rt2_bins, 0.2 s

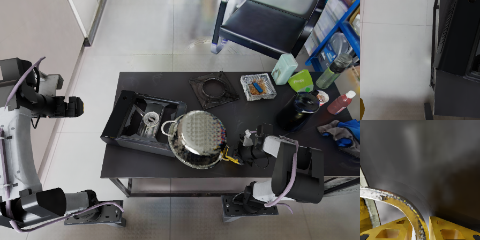R 204 -255 17, 21 56 -80, -36 -72 -59, 12. L 275 348 314, 46 0 -89, 2 -100 1, 94. Camera -124 -13 889, 51 -3 -86, -5 -100 1

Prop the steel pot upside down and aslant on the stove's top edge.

0 128 128 128 128 127 129 255 128 128 128 128 128 128 0
